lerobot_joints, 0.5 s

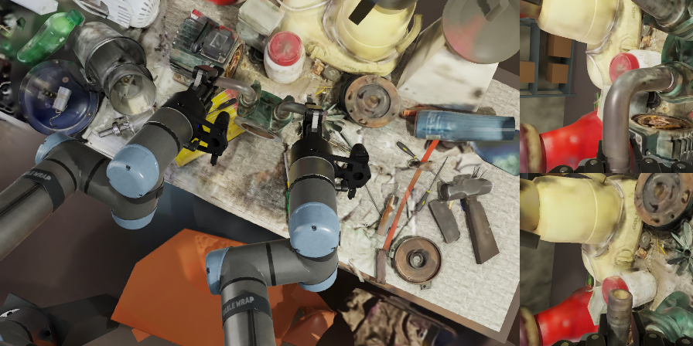R joints -56 -107 -111 -1 81 100, 679 -57 253, 72 29 -63, -60 -20 -78, 25. L joints -93 -105 -117 7 90 84, 669 137 248, 81 -4 -59, -59 -7 -81, 24. Camera 391 -88 1278, 14 7 -99, 43 -90 0
{"right_j1.pos": -55.7, "right_j2.pos": -107.1, "right_j3.pos": -111.0, "right_j4.pos": -1.1, "right_j5.pos": 80.8, "right_j6.pos": 99.8, "right_grip.pos": 28, "left_j1.pos": -93.0, "left_j2.pos": -105.4, "left_j3.pos": -117.3, "left_j4.pos": 6.8, "left_j5.pos": 90.5, "left_j6.pos": 83.6, "left_grip.pos": 27}

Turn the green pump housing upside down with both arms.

{"right_j1.pos": -55.4, "right_j2.pos": -106.7, "right_j3.pos": -112.2, "right_j4.pos": -0.6, "right_j5.pos": 80.7, "right_j6.pos": 99.9, "right_grip.pos": 0, "left_j1.pos": -92.9, "left_j2.pos": -105.6, "left_j3.pos": -118.0, "left_j4.pos": 7.9, "left_j5.pos": 90.2, "left_j6.pos": 83.6, "left_grip.pos": 0}
